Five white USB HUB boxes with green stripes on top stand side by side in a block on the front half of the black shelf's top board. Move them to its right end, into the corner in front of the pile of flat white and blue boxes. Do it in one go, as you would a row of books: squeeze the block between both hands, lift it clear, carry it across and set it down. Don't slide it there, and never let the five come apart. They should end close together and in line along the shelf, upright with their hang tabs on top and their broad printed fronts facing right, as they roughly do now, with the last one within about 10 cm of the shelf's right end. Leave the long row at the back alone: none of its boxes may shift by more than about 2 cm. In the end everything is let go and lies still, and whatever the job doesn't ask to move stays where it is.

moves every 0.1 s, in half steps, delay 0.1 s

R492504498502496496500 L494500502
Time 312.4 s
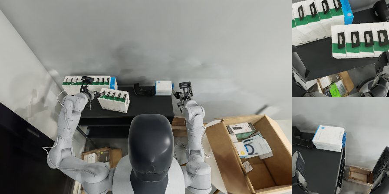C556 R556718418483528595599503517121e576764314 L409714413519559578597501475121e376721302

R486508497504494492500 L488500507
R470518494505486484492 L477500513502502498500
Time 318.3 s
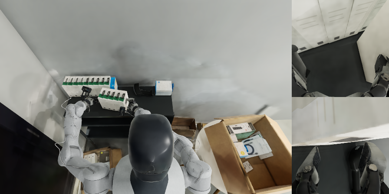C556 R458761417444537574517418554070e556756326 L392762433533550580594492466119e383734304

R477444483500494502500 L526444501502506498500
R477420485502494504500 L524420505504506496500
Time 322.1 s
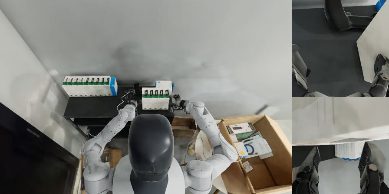C556 R541756421431538561504418557070e614739309 L473756423514549586599492488117e409748317

R475520487498492506500 L526520493500506498500e521524487
R477512489500494506500 L522514493500506496500
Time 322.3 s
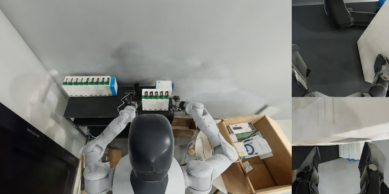C556 R541760420430539560504418557070e614739308 L474761423514550586599492488117e410750316

R479508491500494506500 L518508495502506498500
R490502493500494504500 L506504494
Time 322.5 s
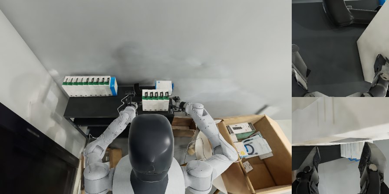C556 R541761420430538560504418557070e614739308 L474761423515549586599492488117e411751315

R500500494500494504500 L496502494
R506500496 L488502497
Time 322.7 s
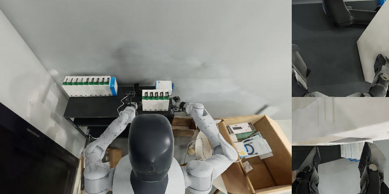C556 R541761420429537559504418557070e614739308 L474761423516548586599492486117e410752314

R514500499 L484500499
R512500501 L486500501
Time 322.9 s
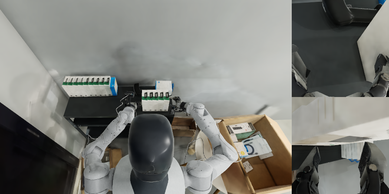C556 R542761420427536558505418557070e614739308 L473762423517549585598491485119e409752313

R506500502 L492500500
L494498502
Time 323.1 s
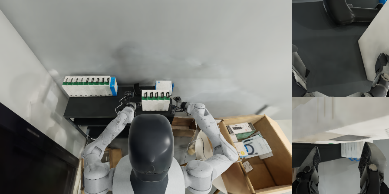C556 R543761420427536558505418557070e614739308 L472762422518549585598491484120e408752313

L494498502
L494498502
L494498502
L496498502
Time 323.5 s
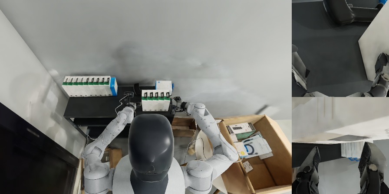C556 R543761420427536558505418557070e614739308 L472762422518549585598491485120e408752313

hold
R512498499 L486500501
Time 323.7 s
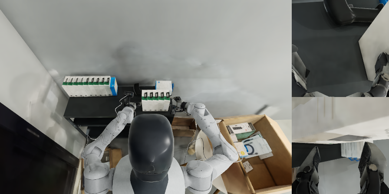C556 R543761420427536558505418557070e614739308 L472761423518549586598491485120e408752313

R522498501 L476500499
R535486488500502500508 L465486488
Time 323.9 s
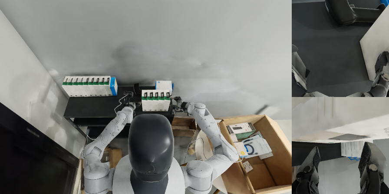C556 R544761420427536558504418557070e615738307 L469761423517549586598491485120e407751312

R545474475500502500508 L460472474
R535454454500500498527 L469452452
